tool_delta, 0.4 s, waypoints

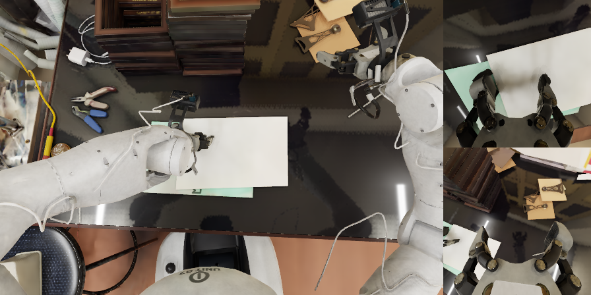R 265 545 334, -30 58 75, 93 2 36, 120. L -73 759 181, 17 92 36, 97 -10 -20, 86. Camera 775, 0 98 19, 100 0 0

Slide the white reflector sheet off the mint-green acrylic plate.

L505534507497499505499
